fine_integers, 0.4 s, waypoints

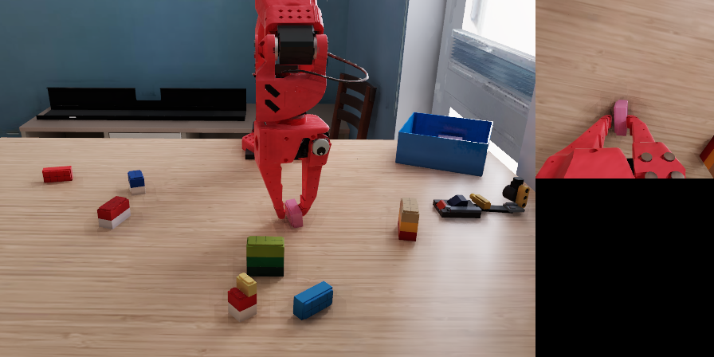R 193 12 18, 0 0 -100, -20 98 0, 15. Camera 652 -14 245, -92 -1 -40, -1 100 0
19317,1231,1817,-3115,31232,47,1500

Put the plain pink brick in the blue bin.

19296,1489,3420,-3178,31398,64,238
